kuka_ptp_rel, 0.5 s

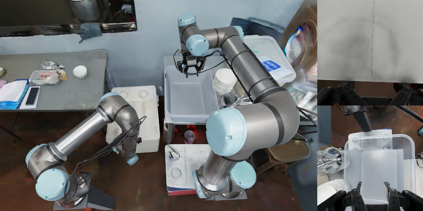R joints 98 -83 86 -87 -101 12, 499 -250 1083, -8 -20 -98, 6 98 -21, 50. L joints 41 -5 107 -196 -85 -230, 420 154 349, 11 1 -99, 2 -100 0, 87. Camera -160 -40 1799, 55 -2 -84, -5 -100 -1

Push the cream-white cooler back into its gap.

R: GRIP(50.1)
L: PTP_REL {A1 1.89, A2 -0.04, A3 -2.87, A4 3.13, A5 -0.53, A6 2.02}
L: GRIP(87.5)
